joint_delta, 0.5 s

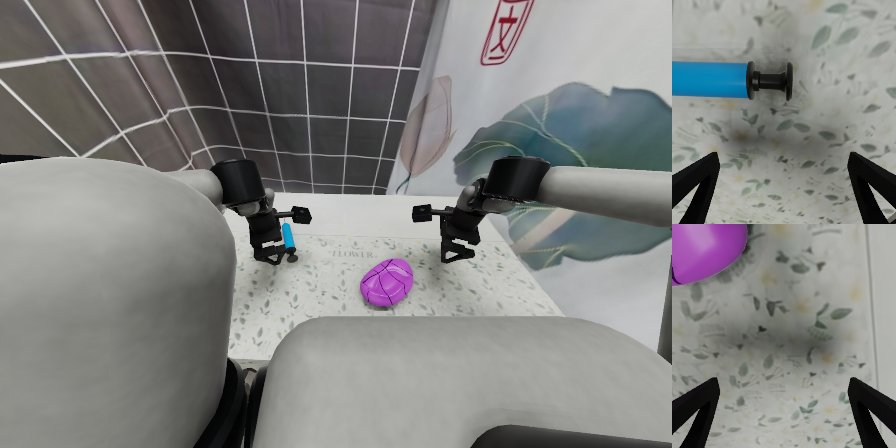R joints -49 79 -56 -144 11 71 -56, 368 -223 83, 0 1 -100, 94 -34 0, 89. L joints -48 81 -55 -145 11 71 -56, 363 230 83, 0 0 -100, -94 -35 0, 89. Torso joints 504. Base. Camera 65 62 484, 69 1 -72, 0 -100 -1

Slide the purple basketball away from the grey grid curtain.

R491470498536468500463500 L449431392484372536438494
